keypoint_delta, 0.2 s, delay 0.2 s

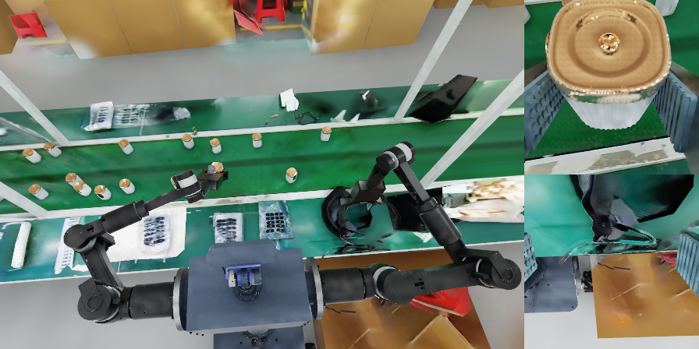R 366 1118 487, 1 100 1, 100 -1 5, 84. L -217 1154 690, 7 69 72, 100 0 -10, 49. Camera 1398, -1 87 50, 100 1 0

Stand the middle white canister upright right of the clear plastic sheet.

R500500500 L531524503505503492519501501
